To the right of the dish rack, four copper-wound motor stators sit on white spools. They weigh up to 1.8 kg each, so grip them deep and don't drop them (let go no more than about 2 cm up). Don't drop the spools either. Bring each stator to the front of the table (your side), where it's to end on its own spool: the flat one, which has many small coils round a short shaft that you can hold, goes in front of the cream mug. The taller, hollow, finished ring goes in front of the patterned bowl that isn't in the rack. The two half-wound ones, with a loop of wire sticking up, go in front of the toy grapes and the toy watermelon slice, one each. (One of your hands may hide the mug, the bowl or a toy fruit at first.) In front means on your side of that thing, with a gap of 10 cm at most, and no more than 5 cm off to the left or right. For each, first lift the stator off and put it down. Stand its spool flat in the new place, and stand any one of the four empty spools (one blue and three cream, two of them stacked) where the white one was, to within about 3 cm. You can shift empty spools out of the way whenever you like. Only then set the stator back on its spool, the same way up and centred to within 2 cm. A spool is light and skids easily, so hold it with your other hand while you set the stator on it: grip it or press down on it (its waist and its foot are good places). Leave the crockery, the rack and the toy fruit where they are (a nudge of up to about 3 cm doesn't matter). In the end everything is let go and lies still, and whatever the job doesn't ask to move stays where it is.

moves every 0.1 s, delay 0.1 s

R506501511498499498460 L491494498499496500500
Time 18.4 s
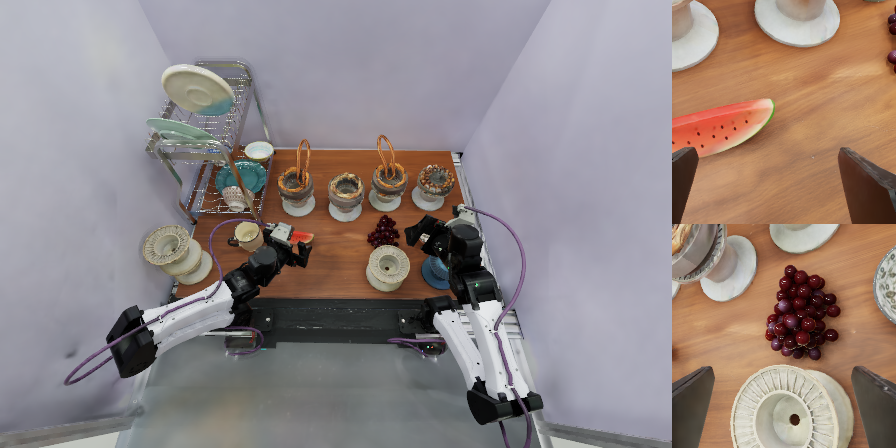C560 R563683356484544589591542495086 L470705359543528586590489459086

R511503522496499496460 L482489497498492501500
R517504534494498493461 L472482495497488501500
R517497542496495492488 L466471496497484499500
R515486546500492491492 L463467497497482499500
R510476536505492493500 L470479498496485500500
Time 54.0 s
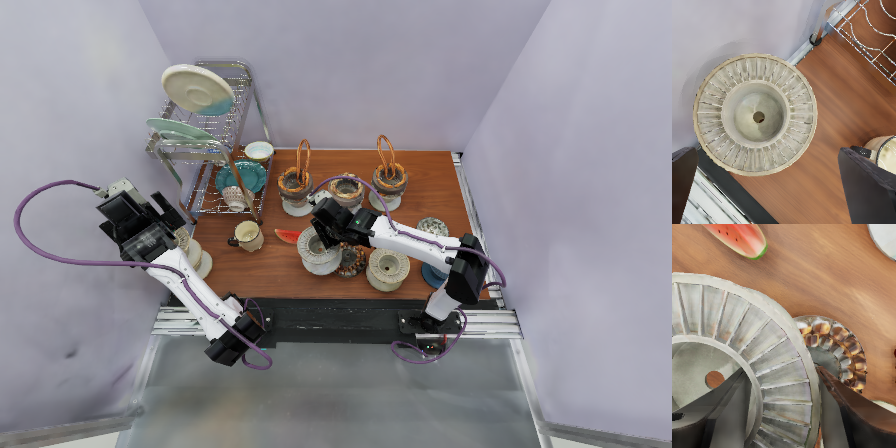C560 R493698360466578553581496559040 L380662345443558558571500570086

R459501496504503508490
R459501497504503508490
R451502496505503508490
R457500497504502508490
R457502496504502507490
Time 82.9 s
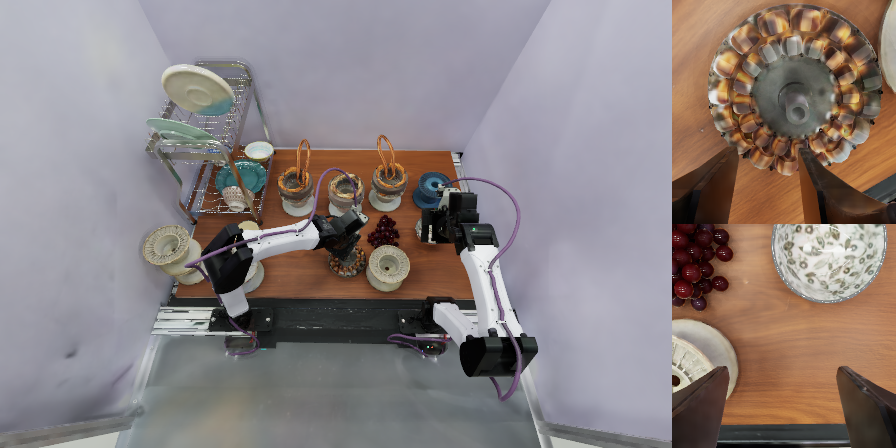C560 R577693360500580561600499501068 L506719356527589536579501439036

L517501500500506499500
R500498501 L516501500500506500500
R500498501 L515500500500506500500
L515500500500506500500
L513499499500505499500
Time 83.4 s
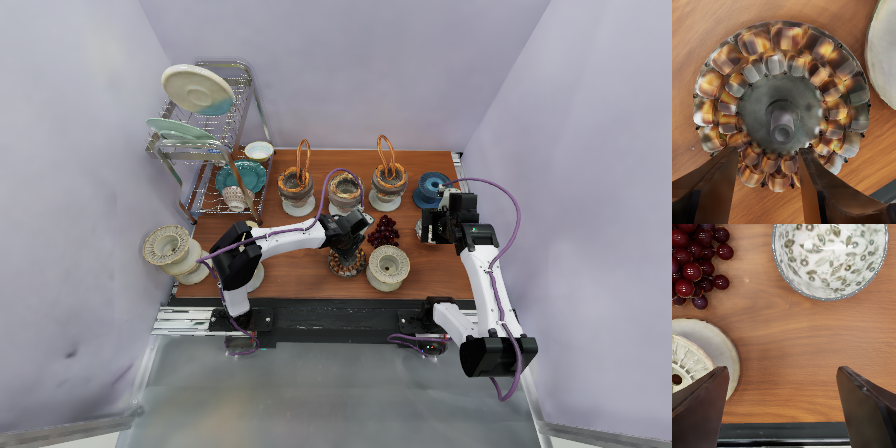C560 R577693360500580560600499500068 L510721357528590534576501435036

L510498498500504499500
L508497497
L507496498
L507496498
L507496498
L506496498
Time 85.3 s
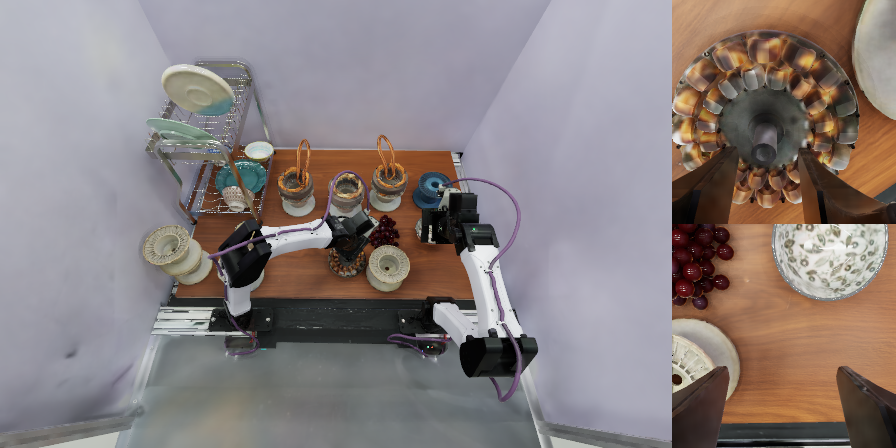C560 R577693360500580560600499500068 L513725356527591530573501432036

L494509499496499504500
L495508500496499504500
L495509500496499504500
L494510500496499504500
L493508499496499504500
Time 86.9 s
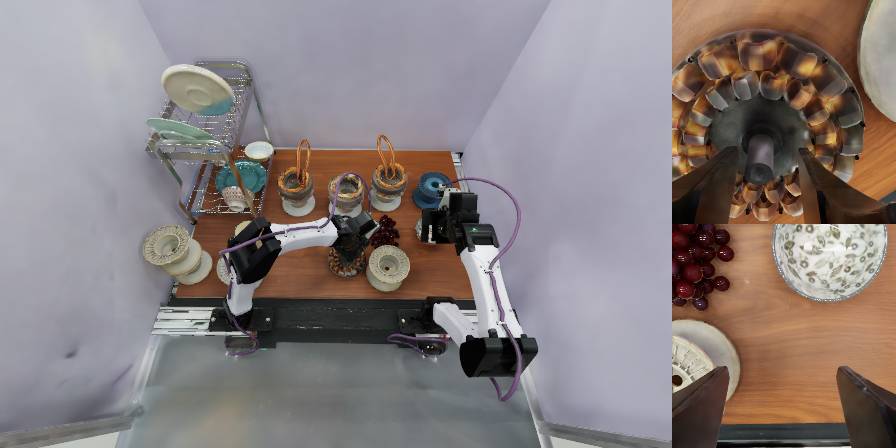C560 R577693360500579561600499500068 L513729355524594525573499432036

L495503498
L496503499
L496503499
L497503499
L497503499
L497503499
L497503499
L497503499
L497503499
L497503499
L497502499
L497502500
L497502499500500501464
L497503499500500501464
L497503500500500501476
L500501498499500500486
L499501498499500500486
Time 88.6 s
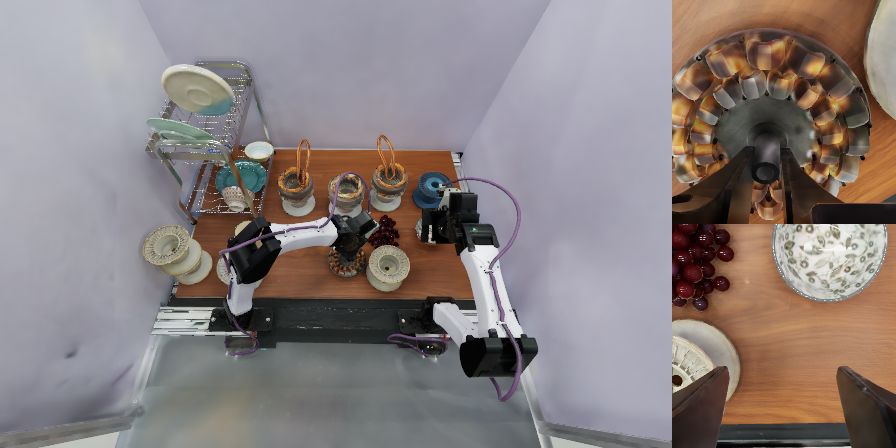C560 R577693360500579561600499500068 L513729356523594526574500432015

L500501497499501500486
L505494501501501497490
L510486504502500495490
L510486504502501495490
L510487504502501495490
L509487504502501495490
L510487504502501495490
L510487504502501495490
L510487503502501495490
L509487503502501495490
L509487503502501495490
L508488503502500495490
L508488503502500496490
L510485504503500495490
L512482506503500493490
L511482506503500493490
L511482507504500493490
L512482506504501493490
L512482506504501494490
L509474505503500494490
L508465504502500495490
R489503499500500502460 L500457503502499496490
R477506498500500504460 L496449503502499495490
R463509497500499506460 L492446505504498492490
R457513495499500507470 L488441506505497490490
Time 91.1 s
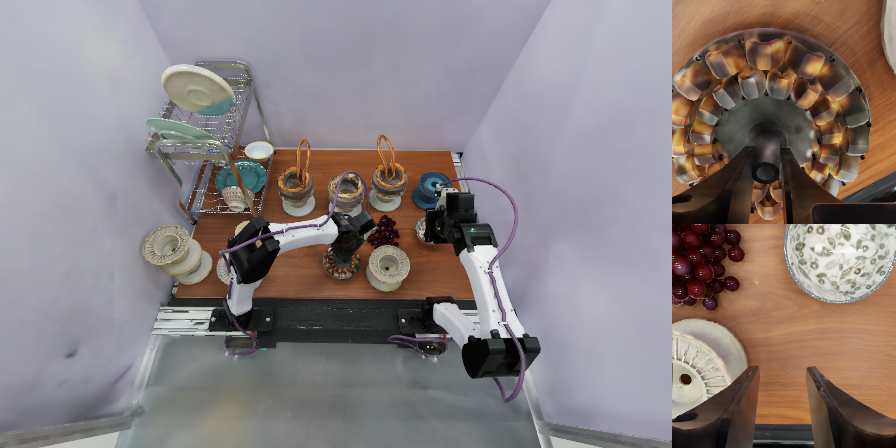C560 R573692360497579561600502503028 L508727353515597520574503432015

R458518494498502507475 L484438507507497489490
R460522493497504507490 L479440506507497488490
R461524494497504506500 L473447502506497490490
R460524495497504506500 L467457499505497492490
R472522497497505504500 L474469497504498494490
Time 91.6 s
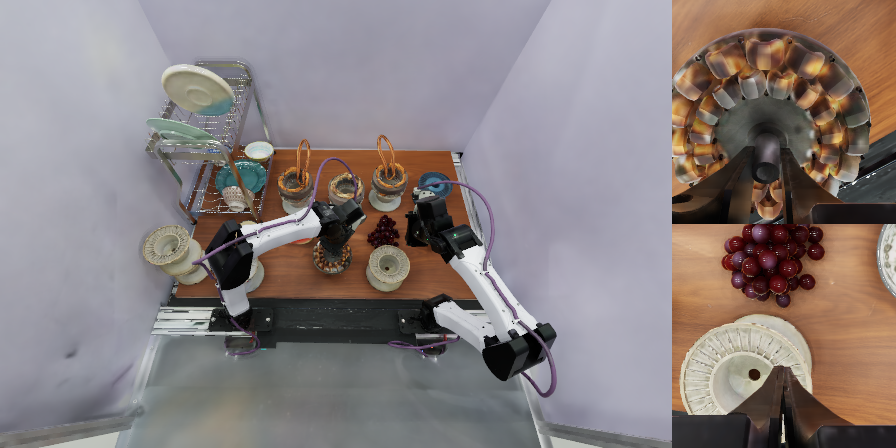C560 R554694358485577561599511510000 L498713354517596523577502436015

R472522497498505504500 L473473497504498494490
R471522497498504504500 L474473497504498493490
R463524496498502505500 L470470499506497492490
R472522497498502503500 L477471502506497492490
R472522497498502503500 L476471502507497492490
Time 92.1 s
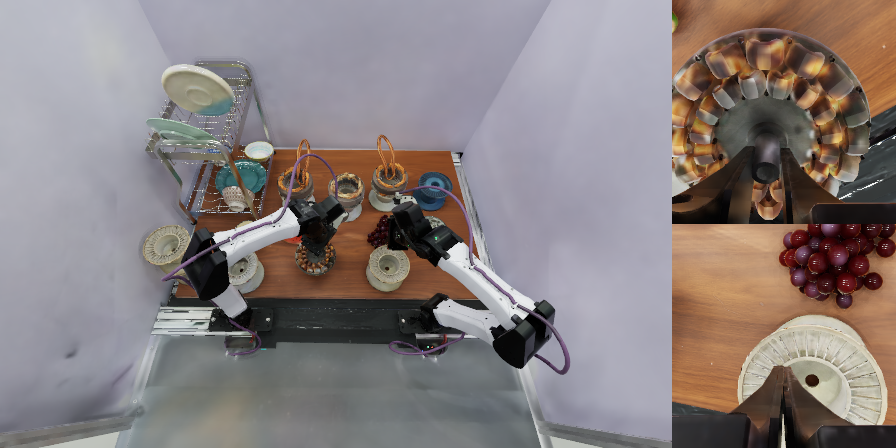C560 R540698357477577560597519512000 L484708351514597522580502440015

R470521497499501504500 L476475502507497492490
R462524495498499505500 L472478501507496492490
R472523496498500503500 L477480502507497493490
R471523497498500503500 L476480502507497493490
R469522497499499504500 L476480503507497493490
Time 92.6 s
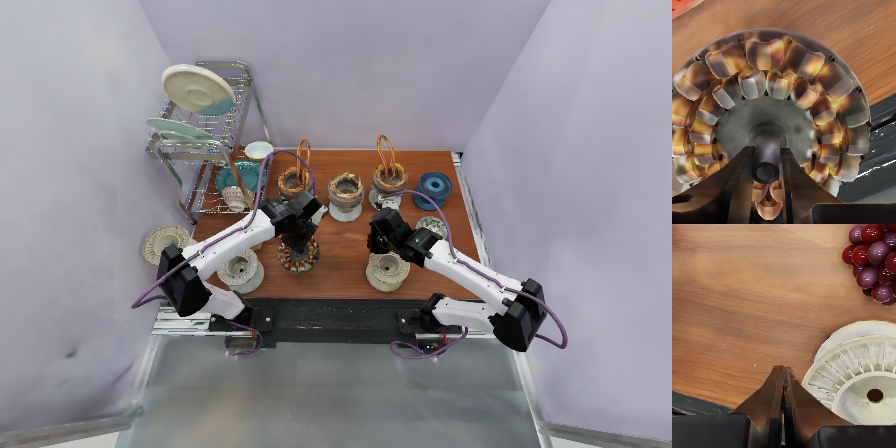C560 R526702356469576558595526516000 L471702350514596525584502446015

R462524495499498505500 L472481504508496492490
R472523495499499503500 L479483505508497493490
R471522495499499504500 L478484504508497494490
R469521495499498505500 L478485504507497494490
R461524494498496505500 L473486506507495494490
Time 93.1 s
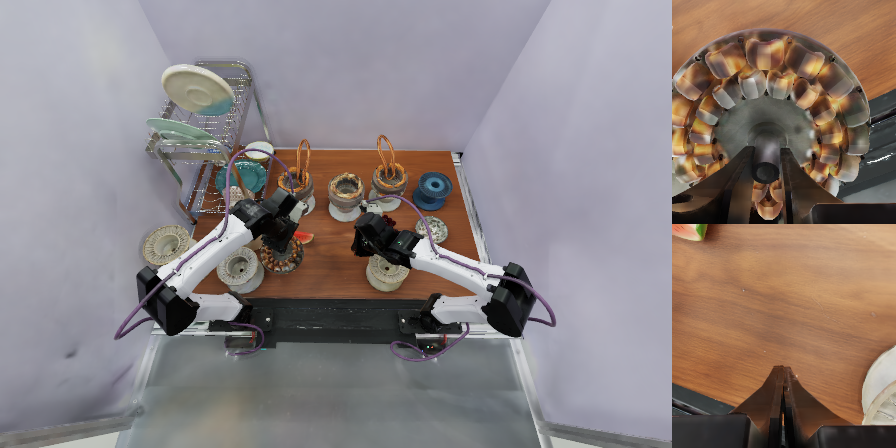C560 R513706355461573556592533521000 L459697348513595528587502452015

R471523494498497503500 L480487507507496494490
R470521493498496504500 L477488507508496495490
R466517492498495506500 L477490506507496495490
R457519491498494508500 L472491506507495495490
R466518491497495506500 L479491508507496496490
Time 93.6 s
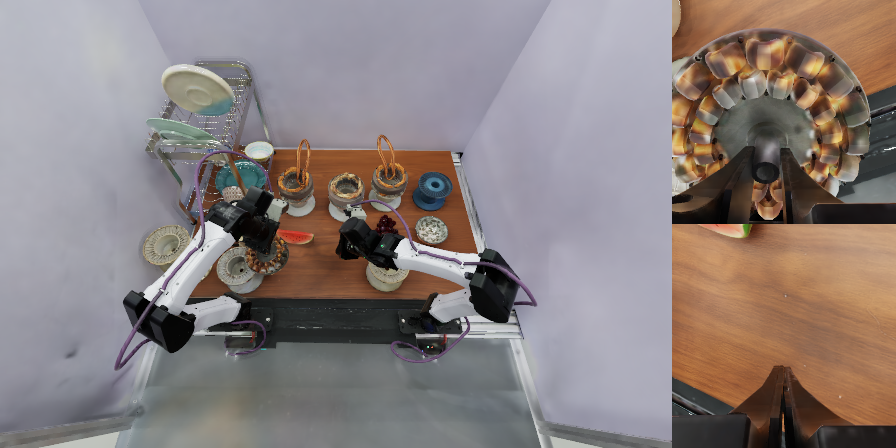C560 R500711353453571552589539526000 L446695346512595530592500461015

R464514492497495507500 L479492506507497497490
R460509493498494509500 L478494505506497497490
R452510492498493510500 L474495504506495496490
R461508493498494508500 L479495506507496497490
R460507492498494509500 L481497505506497498490
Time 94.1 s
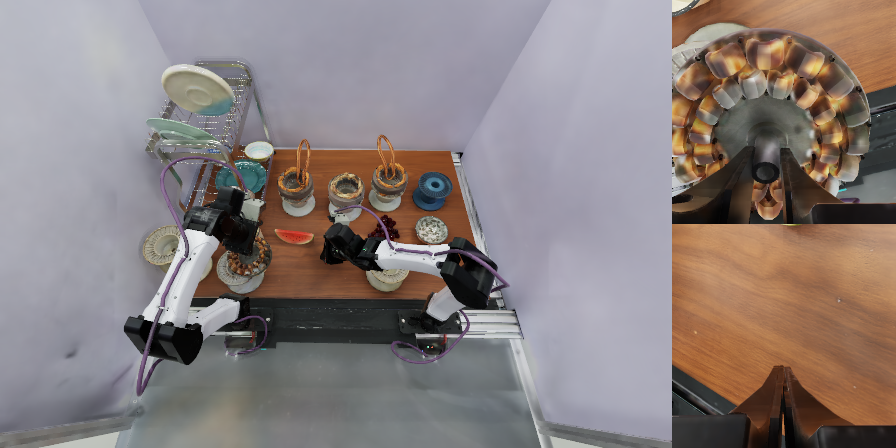C560 R487718351445570546584545531000 L433693343508595531596500473015

R458505493498494510500 L484498505505498498490
R450507492498493511500 L482500505505497497490
R461508491498494508500 L486499507506498497490
R461508490497494508500 L489502508506499498490
R459506490497494509500 L493504509505500498490
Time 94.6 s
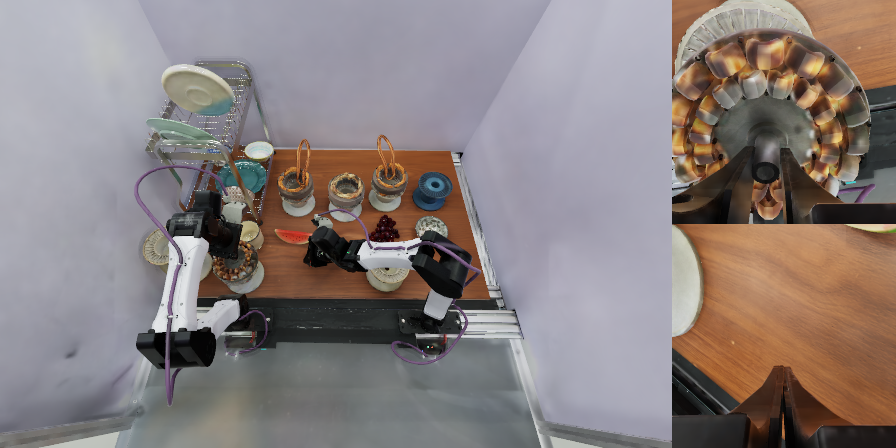C560 R473722350437566540577553535000 L423693340504595530598501482015

R451507489497493511500 L492507510505499497490
R462508489497494509500 L494506511505499497490
R463509487496494508500 L496506513506499498490
R460507488496495509500 L500505515507501499490
R451507488496494511500 L502507516507500498490
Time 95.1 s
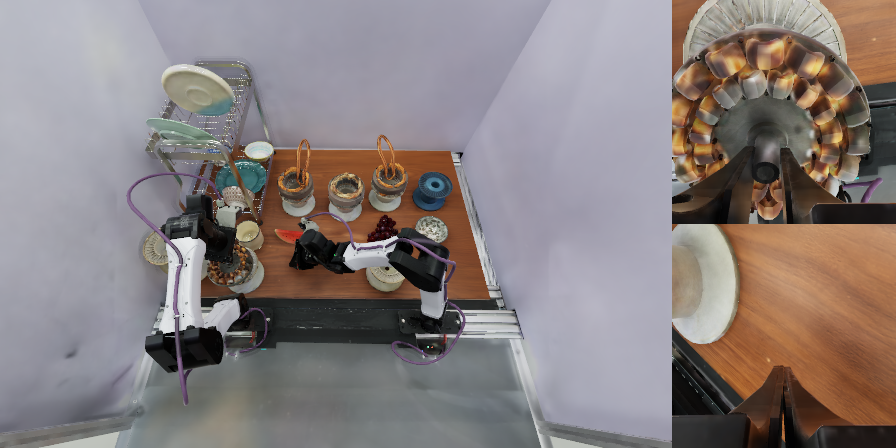C560 R459726348429561534570560538000 L420696337504596527599500486015

R462507487497495509500 L501505518507500499490
R466509486496495508500 L501502520508500499490
R468507488496495508500 L501499521509500499490
R464504490496496508500 L501499521509500499490
R468506489496496507500 L501499520509500499490
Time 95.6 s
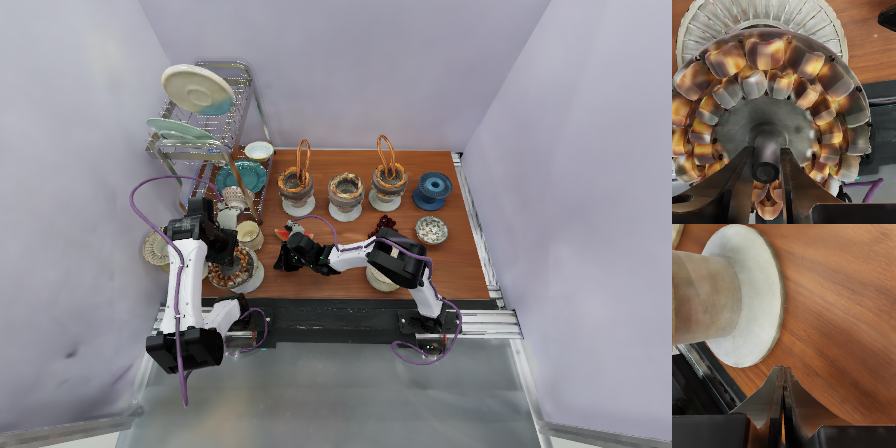C560 R446729346422555529562568539000 L420697337504597526599500485015

R476507488496496505500 L501499519508500499490
R480506489497497505500 L501499518508500499490
R483506491497497504500 L501498516507500499490
R485506492498498504500 L502498513506500499490
R486506492498497503500 L502498509504500499490
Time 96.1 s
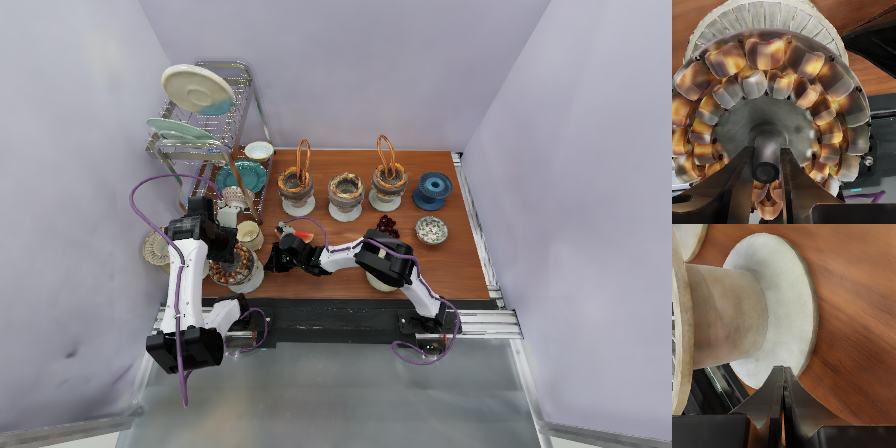C560 R438730345418551525557572539000 L420698340504595530599500486015

R487506492498498503500 L501499506
R487505491498497503500 L501499503
R488506491498498503500
R491505491498498502500
R494505491
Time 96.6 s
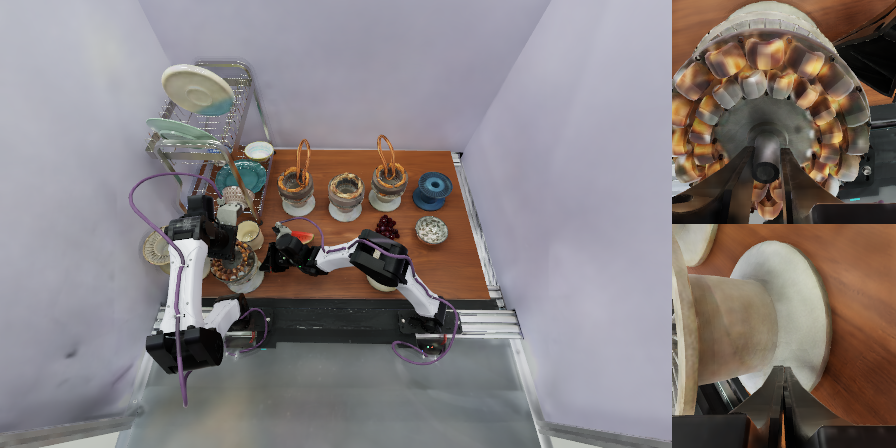C560 R434731346416549524555574539000 L420697341505594533599500486015

R496504491
R496504492
R496504492
R496504492
R497504493
R498503495
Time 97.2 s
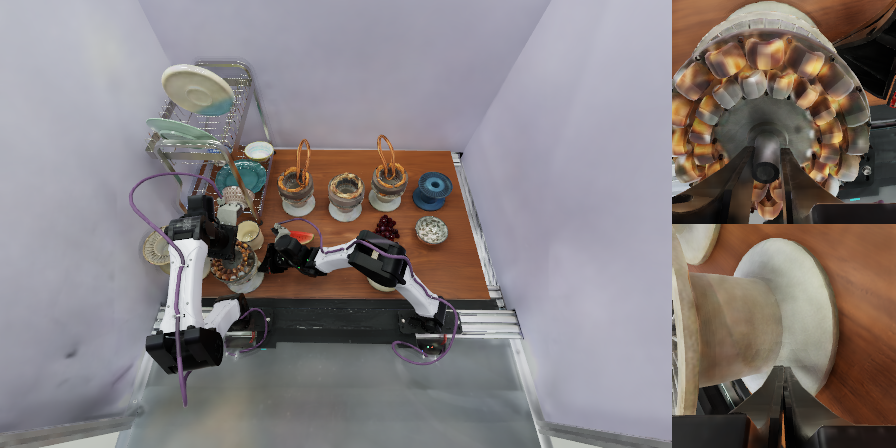C560 R433732344416549522554575538000 L420697341505594533599500486015

R499501498
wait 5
R499505502
R498508502
R498509502
R500511502
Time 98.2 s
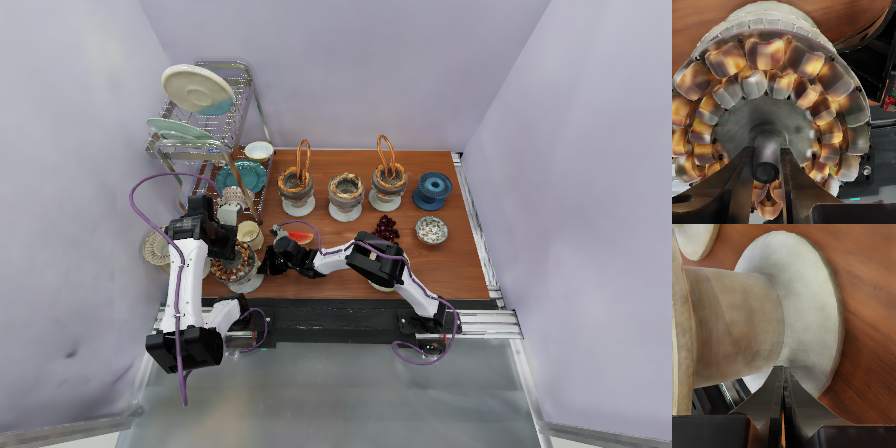C560 R432733343415548522553576538000 L420697341505595532599500486015

R500509501
R501508501
R502510501500500498500
R504513500500500497500
R505513500499500496500
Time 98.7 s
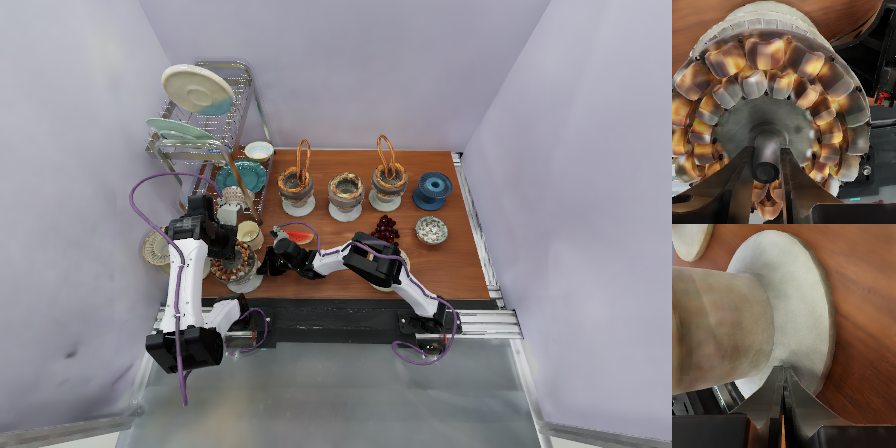C560 R431735344415547522552576539000 L420697341505595532599500486015

R506513500499500496500
R506513500499500496500
R506513500499500496500
R506513500499500496500
R506513500499500496500
R506513500499500496500
R506512500499500496500
R506512500499500496500
R506512500499500496500
R506512500499500496500
R506511500499500496500
R505511499499500496500
R505511499499500496500
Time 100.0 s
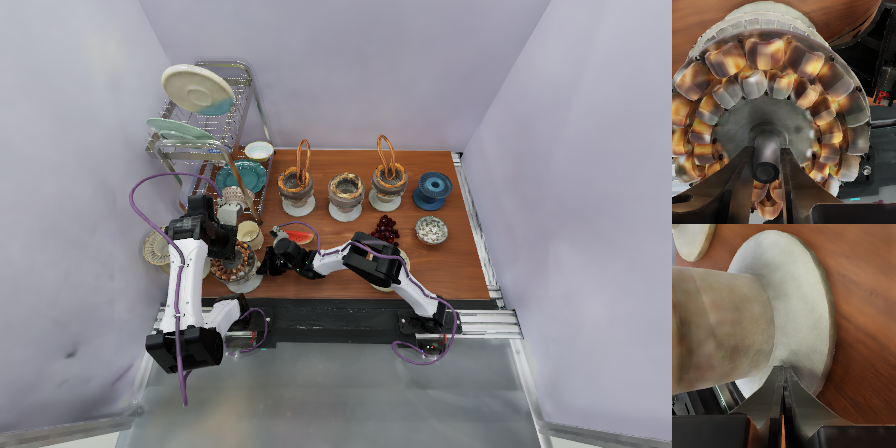C560 R431735344414547521551577539000 L420697341505595532599500486015

R505511499499500496500
R505510499500500496500
R505510499500500496500
R505510499500500496500
R505510499500500496500
R504509499500500497500
R504508499
R504508499
R504508499
R504508499
R504508499
R504508499
R504508499
R504508499
R504508499
R504510499500500497500 L500504500
R505511499499500496500 L500509501
R505511499499500496500 L499514502
R505511499499500496500 L499519503
R505511499499500497500 L499524503
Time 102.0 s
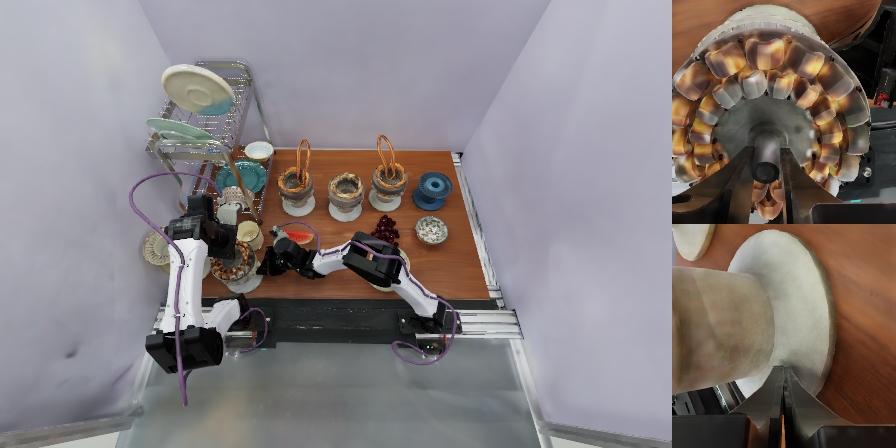C560 R431735344414547521551577539000 L420697342504594534599500486015

R505511499499500497500 L500527501
R505511499499500497500 L500525499
R504511499499500497500 L500522500
R504511499499500497500 L500517500
R505511499499500497500 L500514499
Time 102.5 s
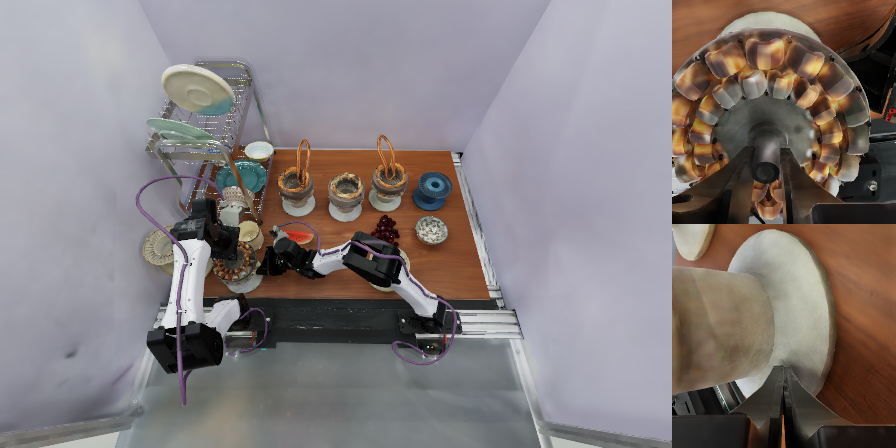C560 R431735344414547520551577539000 L420703343505594533599500486015

R505511499500500497500 L500512498
R505511499500501496500 L500512497
R505511499499501497500 L501512496498500499522
R505511499499501497500 L501512495498500499522
R505511499500501496500 L501511495498500499520
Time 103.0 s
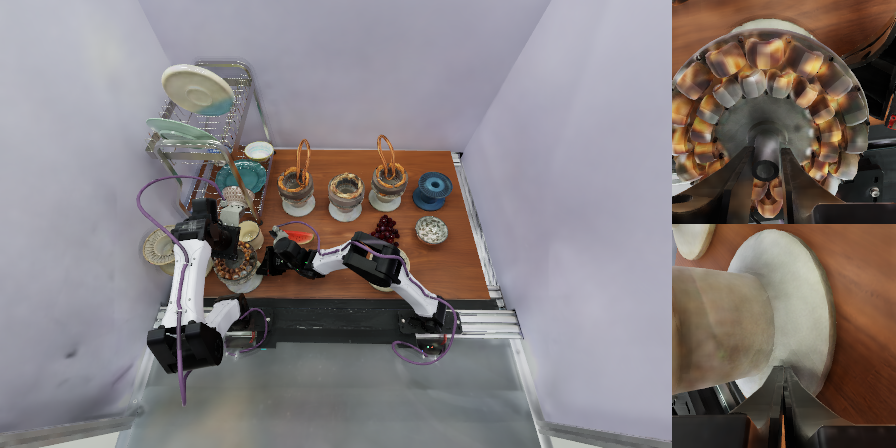C560 R431735344414547520551577539000 L420703345504593537599501486024

R505511499500501496500 L501514487493500499500
R505511499500501496500 L502518482489500498500
R505511499500501496500 L502516482489500499500
R505511499500501496500 L502511486491500499500
R505511499500501497500 L501503489494500499500
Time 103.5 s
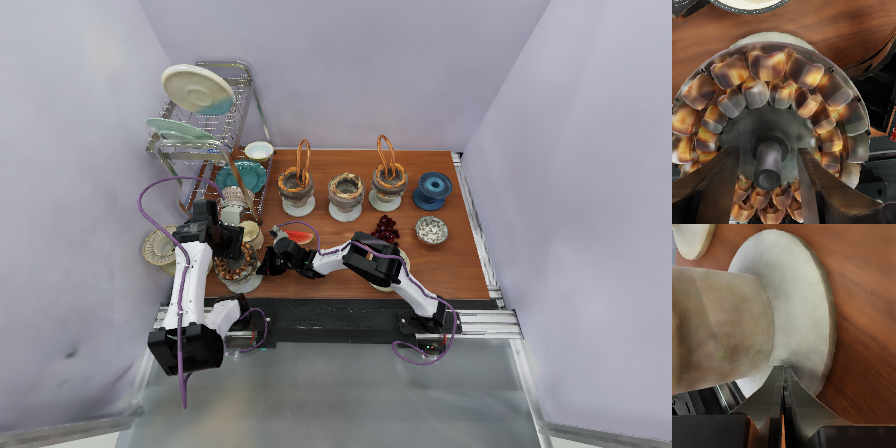C560 R431735344414547520551577539000 L420704346505593538599501485035

R505511499500501497500 L500498491495500500500
R505511499500501496500 L500497491495500500500
R505511499499501496500 L501497492496500500500
R505511499500501496500 L500489493500500499500
R505511499500501497500 L500482494504500499500
